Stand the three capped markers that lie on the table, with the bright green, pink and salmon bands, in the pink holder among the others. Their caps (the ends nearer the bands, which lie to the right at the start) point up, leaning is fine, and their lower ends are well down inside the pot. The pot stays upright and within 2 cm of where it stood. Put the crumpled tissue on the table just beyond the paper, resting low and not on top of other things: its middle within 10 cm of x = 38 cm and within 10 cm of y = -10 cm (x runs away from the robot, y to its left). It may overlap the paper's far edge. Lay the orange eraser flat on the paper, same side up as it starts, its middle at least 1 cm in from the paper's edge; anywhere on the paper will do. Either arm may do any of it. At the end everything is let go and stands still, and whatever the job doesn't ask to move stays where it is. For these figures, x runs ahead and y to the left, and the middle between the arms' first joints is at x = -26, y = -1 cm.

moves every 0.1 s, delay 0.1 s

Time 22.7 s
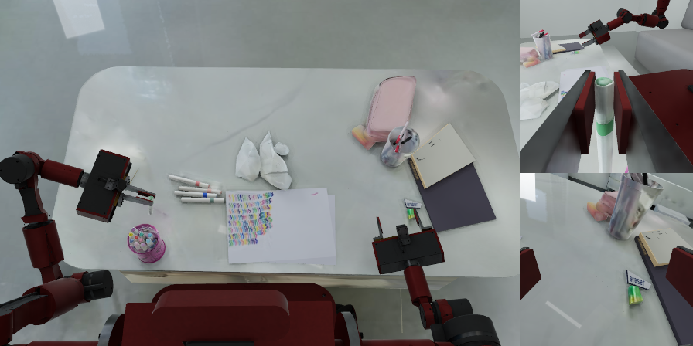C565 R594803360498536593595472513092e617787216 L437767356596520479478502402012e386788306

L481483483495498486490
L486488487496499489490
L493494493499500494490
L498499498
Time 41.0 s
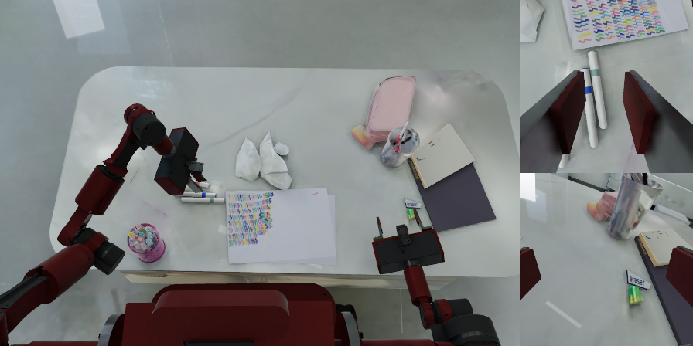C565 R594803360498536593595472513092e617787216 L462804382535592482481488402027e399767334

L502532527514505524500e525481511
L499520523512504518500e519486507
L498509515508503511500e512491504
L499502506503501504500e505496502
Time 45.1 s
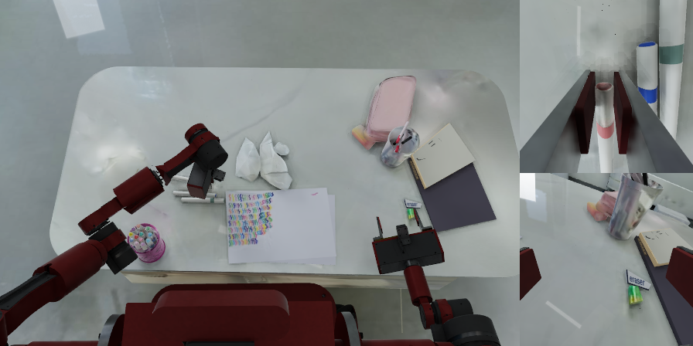C565 R594803360498536593595472513092e617787216 L464823392502600499476500403012e409762337

L490463488496500484490
L488462488495500482490
L488463487495500482490
L488465487495500482490e479512490
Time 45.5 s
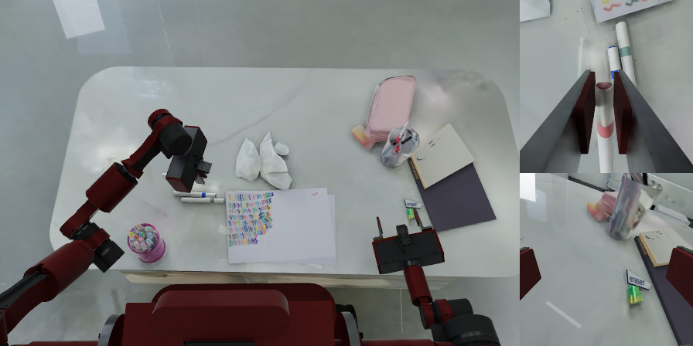C565 R594803360498536593595472513092e617787216 L461806388526596494476500403012e398765336

L487467486495500482490
L487470484495500482490
L485472483495500482490
L484475482495500482490
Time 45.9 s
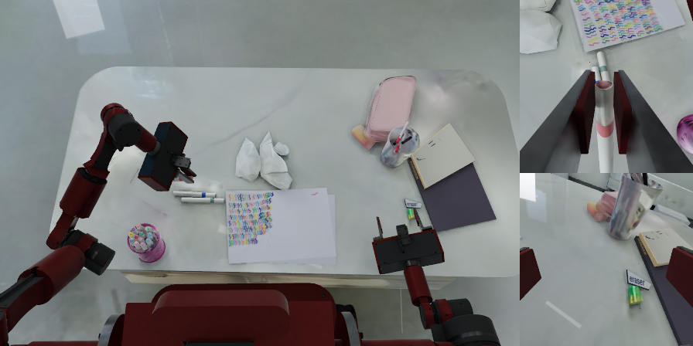C565 R594803360498536593595472513092e617787216 L455792381551585487476500403012e390770331

L484478482495501482490
L483479481495500482490
L482481480495500482490
L482482480495501482490
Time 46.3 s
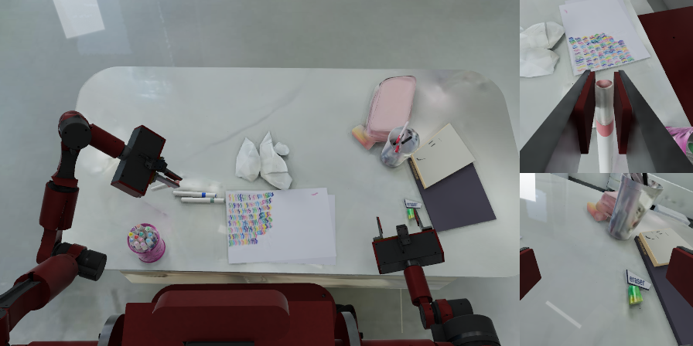C565 R594803360498536593595472513092e617787216 L448781373573566481475499403012e383776324

L481481480495500481490
L481482479495500481490
L482482479495500482490
L482482479495500482490
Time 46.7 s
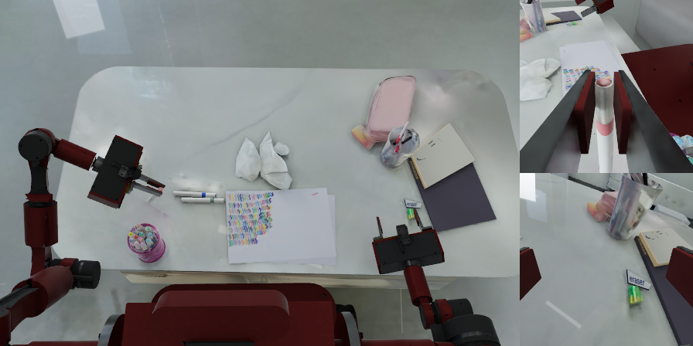C565 R594803360498536593595472513092e617787216 L440773364588541477475500403012e379782315

L481481480495501482490
L481481480495501482490
L481481480495500482490
L485486484496500485490
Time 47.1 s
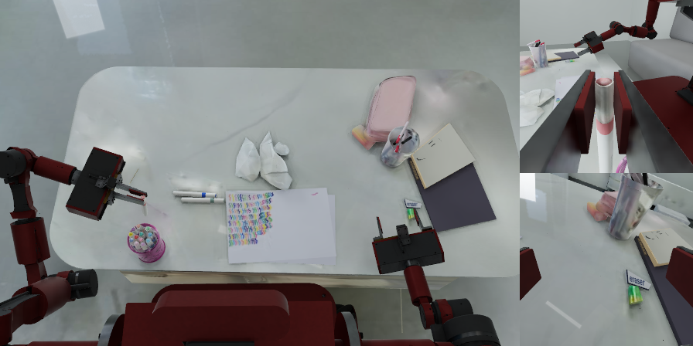C565 R594803360498536593595472513092e617787216 L432764355596514474474500403012e377787307

L489490488497500489490
L494495493498500495490
L499499498
hold
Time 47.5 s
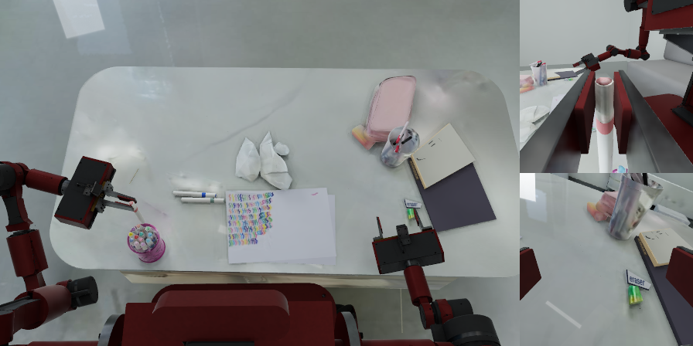C565 R594803360498536593595472513092e617787216 L428761351597500474474500403012e377789302

hold
L499506501
L499511501501500499490
L499512500
L499513499
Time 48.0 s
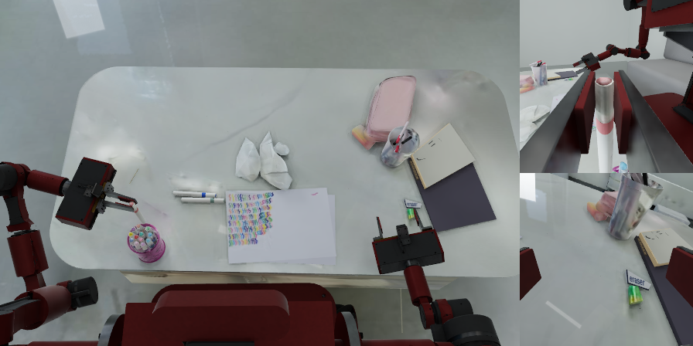C565 R594803360498536593595472513092e617787216 L428763351597500474474501403012e377790301

L499513498
L499512497
L499513497
L499513498
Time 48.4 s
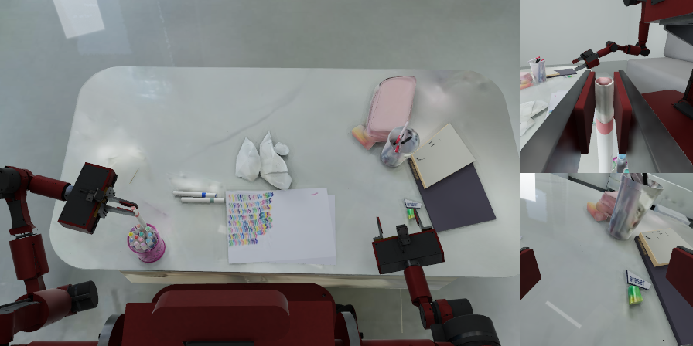C565 R594803360498536593595472513092e617787216 L427769350597500474474501403012e377791299

L500513499
L500513500
L500512500
L500512500
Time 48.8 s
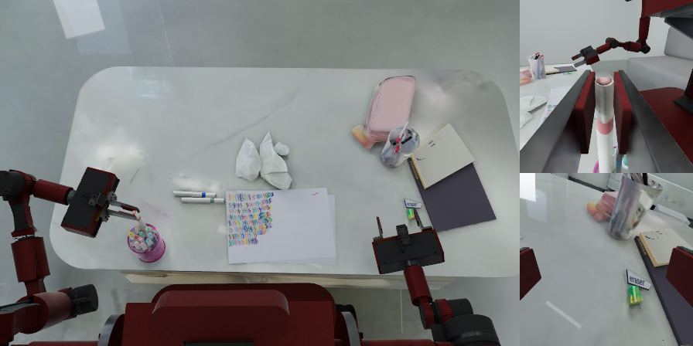C565 R594803360498536593595472513092e617787216 L427774350597500474474501403012e377792297

L500513500
L501513500
L500513500
L500513500
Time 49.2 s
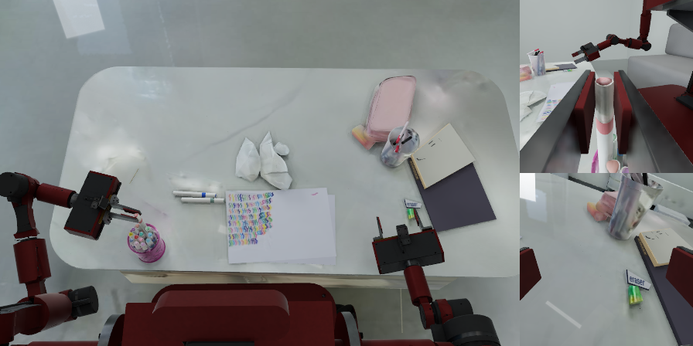C565 R594803360498536593595472513092e617787216 L427780351597500475475501403012e377792296

L500513500
L500513499
L500513500
L500513500
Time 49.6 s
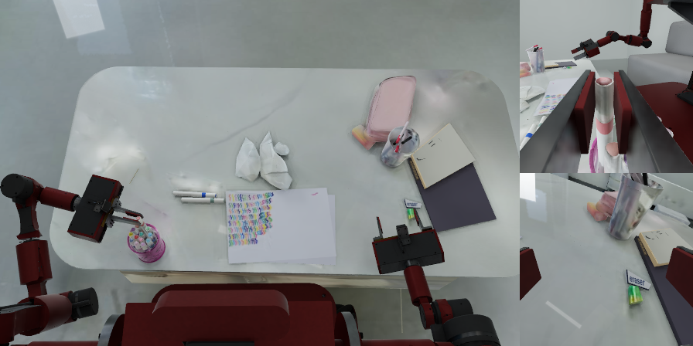C565 R594803360498536593595472513092e617787216 L427786350597500475475501403012e377792295

L500512500
L500512500
L500507500500500500515
L501501500500500500515
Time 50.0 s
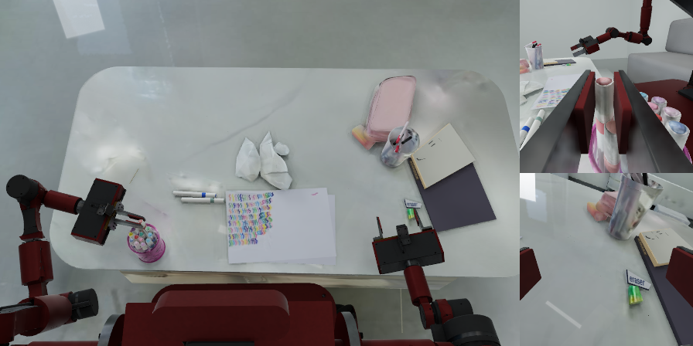C565 R594803360498536593595472513092e617787216 L427791350597499474474501403017e377792295

hold
hold
hold
hold
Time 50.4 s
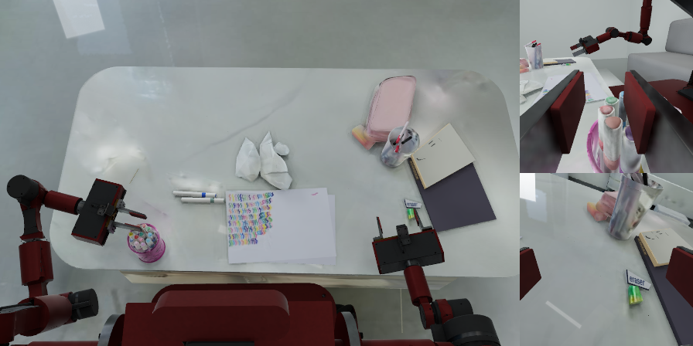C565 R594803360498536593595472513092e617787216 L427791350597499474474501403028e377792295

L500489500
L499478500
L490470502
L482465505
L483472505
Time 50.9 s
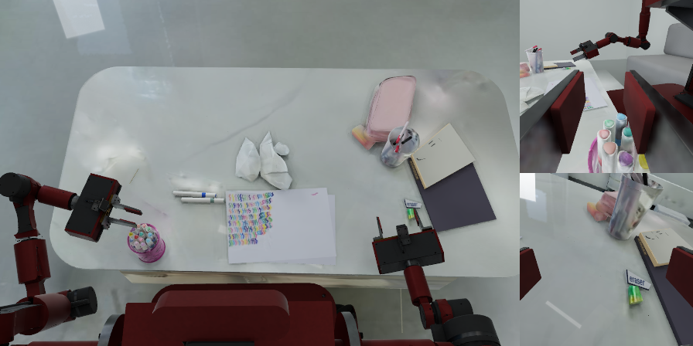C565 R594803360498536593595472513092e617787216 L425781351597499474474500403028e376792297

L487480504
L493490502
L498497501
hold
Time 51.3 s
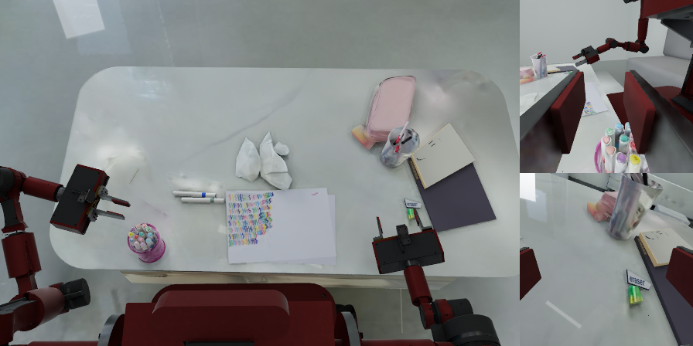C565 R594803360498536593595472513092e617787216 L420774352597500474474501403028e373789300

hold
R494494510496500498460
R489487519491500495460
R484479529488499493460
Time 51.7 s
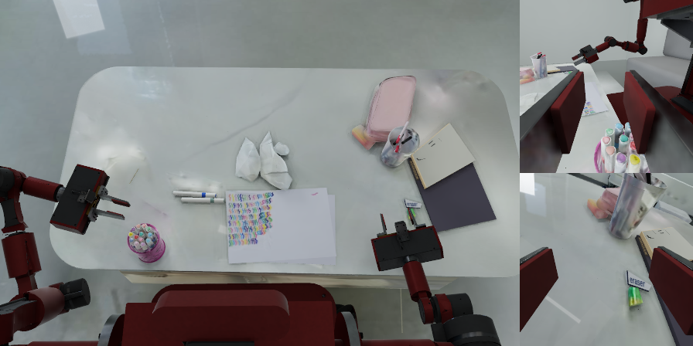C565 R593802363499541591594470515061e615790224 L420774352597499474474501403028e373789300

R480474535486499491460
R479471538485499491466
R478471538485499492480
R478470539486499492500
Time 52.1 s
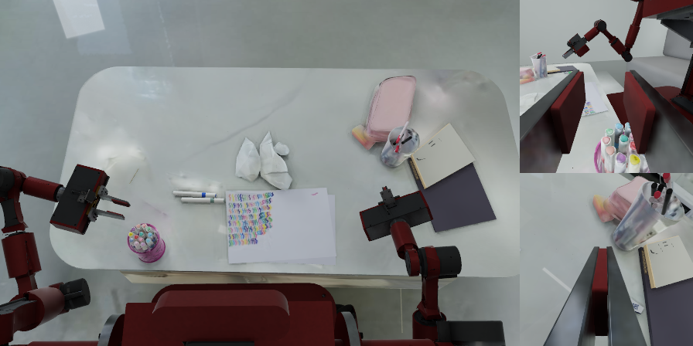C565 R585792377505561579589462524000e604799264 L420774352597499474474501403028e373789300

R478471538485499492500
R478471537485499491500
R478471537485499491500
R479472537485499491500
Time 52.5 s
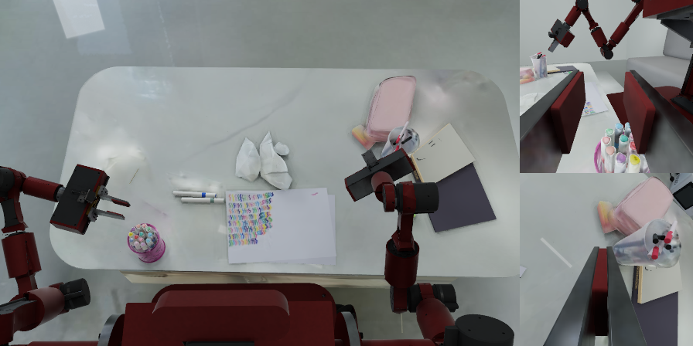C565 R576782393513577562583457535000e589788307 L420774352597499474474501403028e373789300

R479471536485499491500
R478471536485499491500
R478471536485499491500
R483477528488499493500
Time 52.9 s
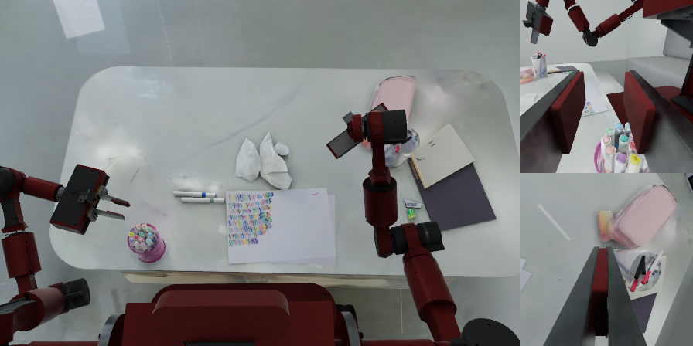C565 R567771408524587543576456547000e578767334 L420774352597499474474501403028e373789300

R487482521491500495500
R494491511496500497500e484481509
R498496503e491497500
hold
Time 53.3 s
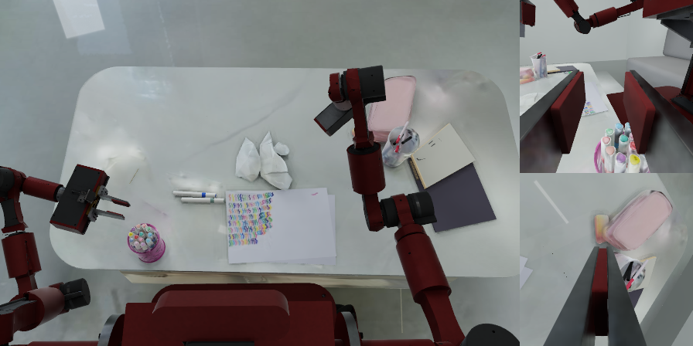C565 R562765416530589533573456552000e571752343 L420774352597499474474501403028e373789300

hold
hold
R501505504e502501500
R505518515500499499500e506503499
R511536527500498498500e512507499
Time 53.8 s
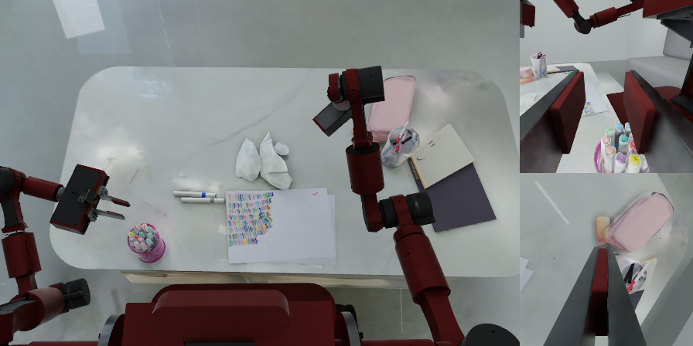C565 R562767417530589534572456553000e571753343 L420774352597499474474501403028e373789300

R517552534e516509498
R521564535499499499500e519510497
R525572531e520511496
R528573524500501501500e520511495
